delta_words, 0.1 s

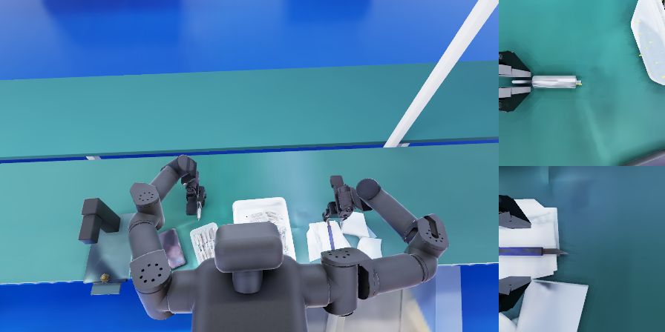R 340 1196 462, -1 100 0, 100 1 4, 58. L -265 1280 572, 0 100 -7, -100 0 -4, 13. Camera 1290, -2 85 52, 100 2 0

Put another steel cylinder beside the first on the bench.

R open 1 L left 1 up 18 tipaway 0 open 3
